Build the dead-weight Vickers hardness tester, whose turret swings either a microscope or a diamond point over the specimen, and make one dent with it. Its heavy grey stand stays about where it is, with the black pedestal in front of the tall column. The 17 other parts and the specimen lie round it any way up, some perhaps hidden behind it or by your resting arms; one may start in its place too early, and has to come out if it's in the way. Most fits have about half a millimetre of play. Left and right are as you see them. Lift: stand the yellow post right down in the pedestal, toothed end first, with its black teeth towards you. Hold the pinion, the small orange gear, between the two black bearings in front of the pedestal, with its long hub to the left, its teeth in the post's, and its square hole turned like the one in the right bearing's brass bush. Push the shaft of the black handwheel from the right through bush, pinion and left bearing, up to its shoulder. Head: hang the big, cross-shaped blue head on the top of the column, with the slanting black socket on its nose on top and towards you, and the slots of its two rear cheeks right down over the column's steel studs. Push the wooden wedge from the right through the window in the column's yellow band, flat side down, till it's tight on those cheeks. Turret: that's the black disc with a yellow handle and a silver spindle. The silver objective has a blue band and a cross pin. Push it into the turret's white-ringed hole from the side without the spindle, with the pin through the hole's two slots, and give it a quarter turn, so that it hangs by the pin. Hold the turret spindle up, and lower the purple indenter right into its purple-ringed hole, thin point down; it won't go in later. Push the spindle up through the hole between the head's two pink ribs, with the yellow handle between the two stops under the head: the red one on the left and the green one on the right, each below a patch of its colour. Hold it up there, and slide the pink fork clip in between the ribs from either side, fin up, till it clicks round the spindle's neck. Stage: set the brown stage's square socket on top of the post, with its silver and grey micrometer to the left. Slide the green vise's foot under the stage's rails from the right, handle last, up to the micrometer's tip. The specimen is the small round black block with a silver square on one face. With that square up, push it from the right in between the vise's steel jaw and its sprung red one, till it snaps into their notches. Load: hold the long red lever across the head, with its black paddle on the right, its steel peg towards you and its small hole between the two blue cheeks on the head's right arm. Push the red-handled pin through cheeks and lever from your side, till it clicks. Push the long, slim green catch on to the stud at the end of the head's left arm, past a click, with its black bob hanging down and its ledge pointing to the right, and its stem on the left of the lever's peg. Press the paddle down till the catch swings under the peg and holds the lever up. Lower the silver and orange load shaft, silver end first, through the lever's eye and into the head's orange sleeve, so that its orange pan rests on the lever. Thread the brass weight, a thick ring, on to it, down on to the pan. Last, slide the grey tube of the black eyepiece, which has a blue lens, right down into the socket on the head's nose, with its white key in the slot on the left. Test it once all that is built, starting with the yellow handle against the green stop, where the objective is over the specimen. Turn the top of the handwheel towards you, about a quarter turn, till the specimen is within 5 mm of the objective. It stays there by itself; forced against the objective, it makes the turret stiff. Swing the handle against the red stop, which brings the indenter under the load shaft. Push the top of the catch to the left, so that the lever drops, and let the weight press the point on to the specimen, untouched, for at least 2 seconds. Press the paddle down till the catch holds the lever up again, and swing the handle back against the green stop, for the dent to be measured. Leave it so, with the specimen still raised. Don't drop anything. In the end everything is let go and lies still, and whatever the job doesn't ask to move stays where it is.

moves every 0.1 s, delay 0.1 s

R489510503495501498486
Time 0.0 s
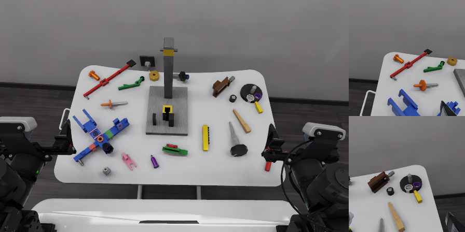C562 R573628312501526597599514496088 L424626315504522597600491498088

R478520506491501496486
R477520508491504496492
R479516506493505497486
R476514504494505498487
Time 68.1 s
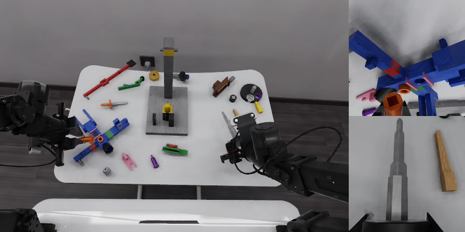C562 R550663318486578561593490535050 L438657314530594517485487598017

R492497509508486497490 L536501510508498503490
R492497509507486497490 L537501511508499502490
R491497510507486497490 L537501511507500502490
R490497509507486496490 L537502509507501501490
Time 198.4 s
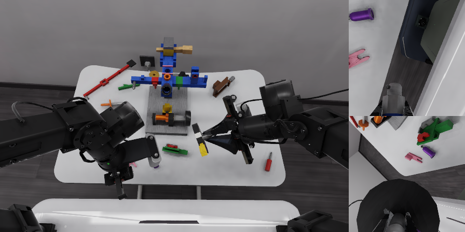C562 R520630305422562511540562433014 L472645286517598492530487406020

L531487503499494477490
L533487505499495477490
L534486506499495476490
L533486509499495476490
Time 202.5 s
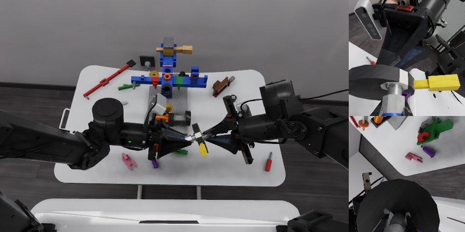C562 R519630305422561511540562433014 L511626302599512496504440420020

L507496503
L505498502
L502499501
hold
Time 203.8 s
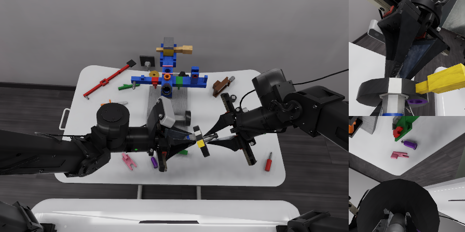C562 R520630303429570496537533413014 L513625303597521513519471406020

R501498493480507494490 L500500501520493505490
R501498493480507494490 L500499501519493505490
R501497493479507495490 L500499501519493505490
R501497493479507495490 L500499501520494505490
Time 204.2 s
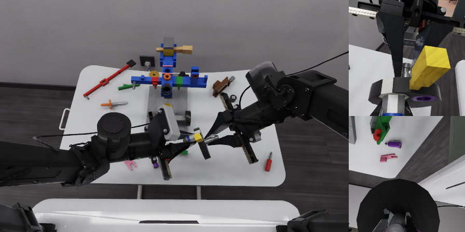C562 R521630301434573483530506405014 L513626303593523528529498404020

R500497495486504497490 L500498501513496503490
R499497496493502500490 L500497500506498501490
R499497498 L500497500
R499497498 L500498500
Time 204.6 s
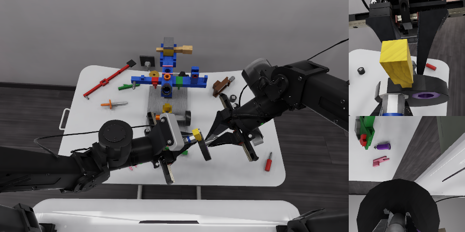C562 R521629300436573478527495404014 L513626303592523533532509406020

R499498498 L500498500
R499498498 L500498500
R499498498 L500498500
R499498498
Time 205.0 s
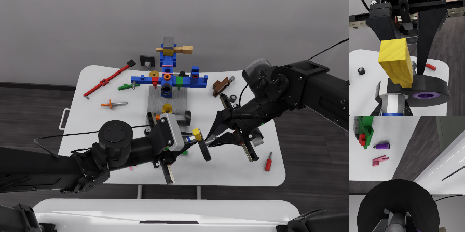C562 R521629300435573477527494404014 L513626303592523533532509406020

hold
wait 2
L500499500500500500522
L500499500500500500522
L500500500500500500518
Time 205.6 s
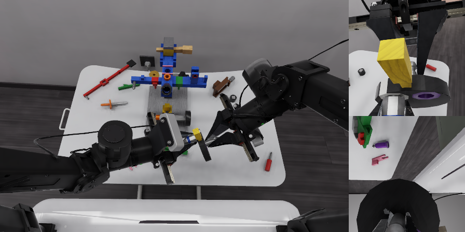C562 R521629300435572477526493404014 L513625303592522533532510406037

L500502500
L500502500
L500502500
L500502500
L495501498
L489500496
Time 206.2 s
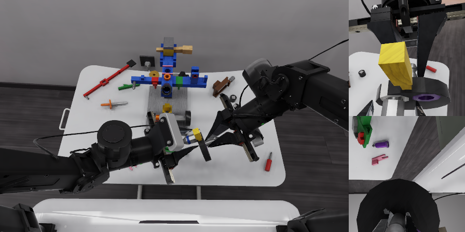C562 R521629300435572477526493404014 L513625303592521533532510406040

L483499495
L481498493
L481498492
L481498491
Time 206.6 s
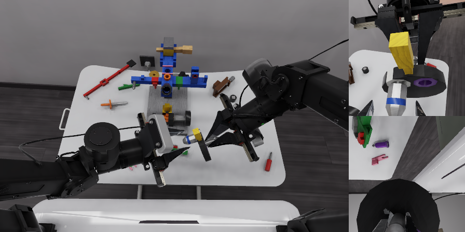C562 R521629300435572477526493404014 L507623301592521534533510406040

R500501503505495497490 L488500492506501505500
R500502506510489494490 L496501492512500510500
R501504509513485491490 L504503494517498513500
R504505509514484490490 L508503497518497513500
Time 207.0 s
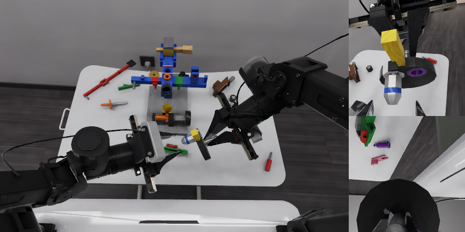C562 R520628301440577477536500407014 L504622298590524536530524408040

R505505508514484490490 L509502498519497512495
R506504508514484490490 L510501498519497512495
R507503508514485490490 L510500498519497512494
R508502508515485490490 L510499498519497512500
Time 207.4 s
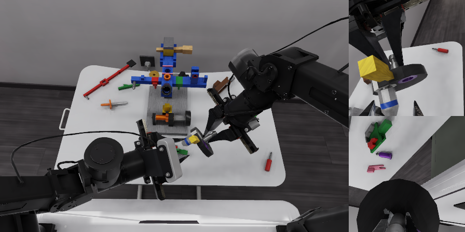C562 R521629303453586480553510416014 L509622296585527544527550417035

R508501508515485490490 L510499497519497512500
R508499509515484489490 L510499496519497512500
R508498509515484489490 L509498495519497512500
R508498509515484490490 L509497494520497512500
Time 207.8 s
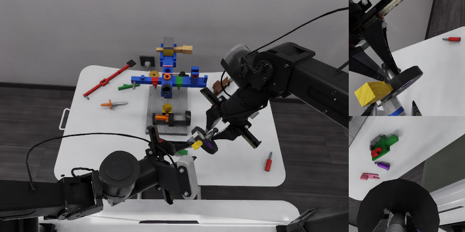C562 R522629305465593486570516430014 L513621294580528554520571433033

R508498509515484490490 L510496493520497511495
R508497511516484490490 L510495492520497510495
R507496513516484490490 L512493490519498509500
R506495514516484490490 L513491489519498509500
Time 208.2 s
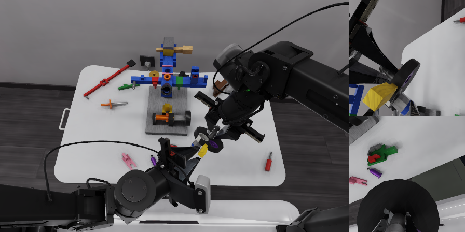C562 R524628306477597494584517449014 L515622292572526564510588454029

R504495514515486491490 L515492492516499507500
R503495514513488492490 L516494494513500505500
R501496513511490494490 L515495495510501502500
R499496510508494497490 L512494495506503500500
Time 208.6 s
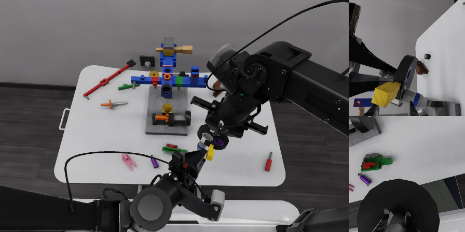C562 R527627307488599503593513466014 L519622291566521572501596471029

R497496511509491496490 L510492494502504498500
R497494512512487494490 L509492494500504497500
R499494513514484492490 L505496496500503498500
R504494512514483489490
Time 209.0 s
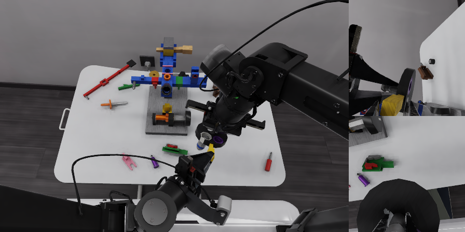C562 R525626308490599508597512478014 L521620290569519570501596472029

R503493512513483488490
R503493511513483488490
R503495510510489492490
R504497509506495495490
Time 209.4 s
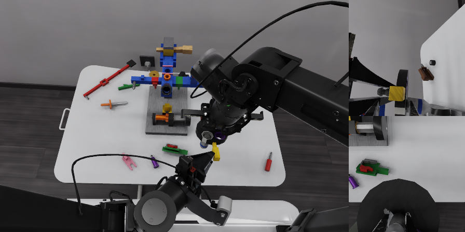C562 R524625310497598518600503499014 L522620290570518569502596473029

R504498508504499497490
R504498507504500497490
R504498507504500497490
R504498508504501497490
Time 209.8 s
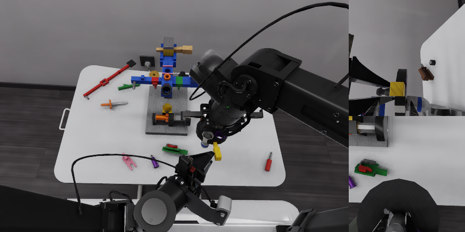C562 R525624310498598520600501502014 L521620290569518570502596473029

R502498506503500498490
R501499504
R500500502
hold
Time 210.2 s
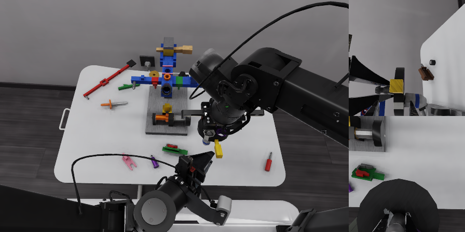C562 R525624312500597523600500502014 L521620290569518570502596473029

hold
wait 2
L505501504
L510503508
L511502509
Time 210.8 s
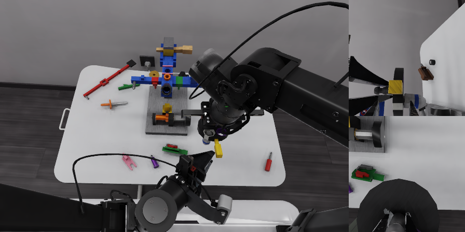C562 R525624312500597523600500502014 L523621291569519570502596472029

L510500507500499500500
L507499505
L506500505
L505501505
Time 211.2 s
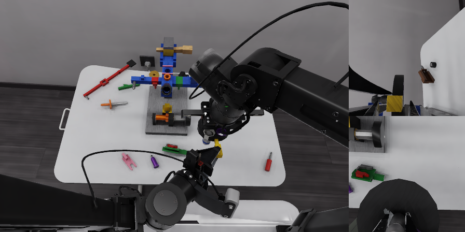C562 R525624312500597523600500502014 L526621293568519570502596472029

L506501505
L506501504
L504501504
L503500502
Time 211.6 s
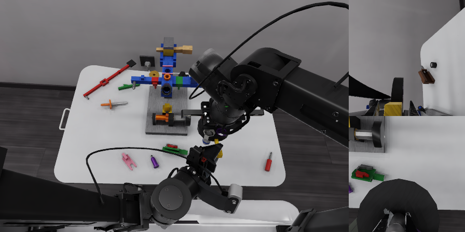C562 R525624312500597523600500502014 L527622295568519570502596472029

L502500501
hold
hold
hold
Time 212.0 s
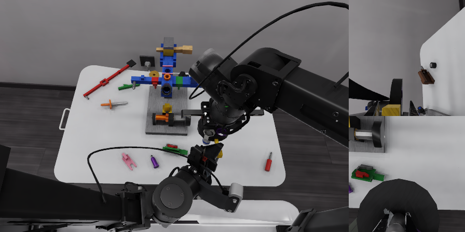C562 R525624312500597523600500502014 L528622295568519570502596472029

hold
L501499500500500500471
L500500500500500500471
L500500500500500500484
L500500500500500500488
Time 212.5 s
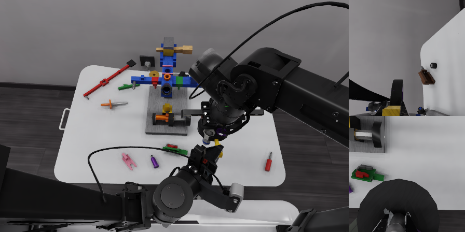C562 R525624312500597523600499502014 L528622295568519570502596472013

L500500500500500500488
L500500500500500500488
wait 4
R500500500500500500516
R500500500500500500516
R500500500500500500513
hold
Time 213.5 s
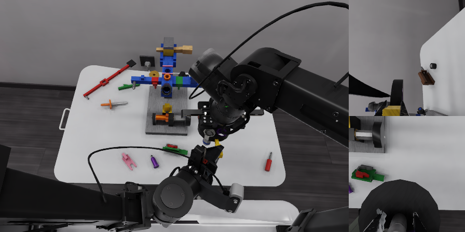C562 R525624312500597523600500502028 L528622295569519570502596472013

hold
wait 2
R500494498
R500489497
R501481494
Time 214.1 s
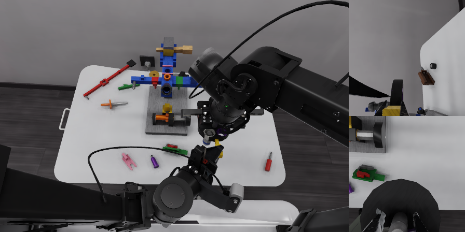C562 R525622312499597523600500503028 L528622295569519570502596472013

R503476492
R503473491
R504473491
R504484493 L503500486496496503490
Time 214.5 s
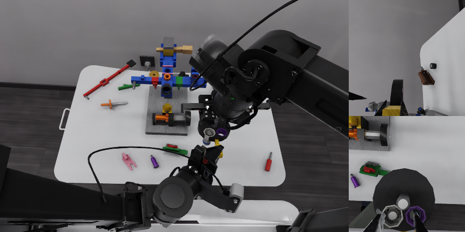C562 R524612310499597524600500503028 L528622295569519570502596472013

R504494496 L507500472492492507490
R503500497 L505501474493493506490
R502500499 L497495477496492506490
L492488477498489505490
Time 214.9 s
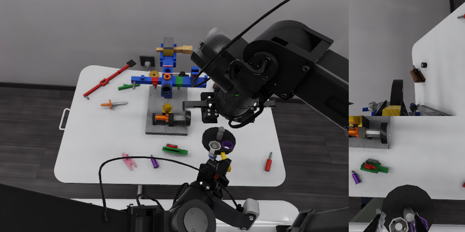C562 R525611309499597523600500503028 L530622286561529574497594466013

L493481471499490504490
L490478475500490502490
L486474480502491501490
L485469481503491500490
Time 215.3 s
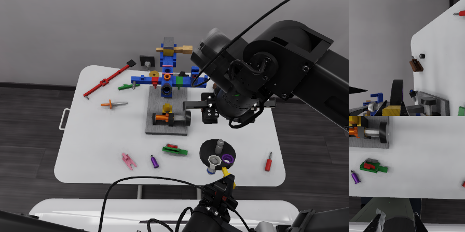C562 R525611309500597523600499503028 L529613275554530579498594465013

L489479489503493500490
L488479492503494499490
L486473491504495497490
L484463487504494495490
